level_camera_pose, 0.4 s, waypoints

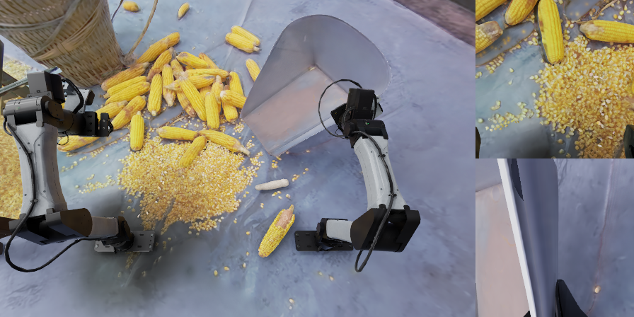R 368 701 529, 22 69 69, 54 50 -67, 4. L -425 650 443, 0 89 46, 100 0 0, 98. Camera 972, 1 89 46, 100 -1 0
R592675382522569569554550433004 L394663361500589546600500500098

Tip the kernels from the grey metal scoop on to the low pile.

R597685385504575566556553436000
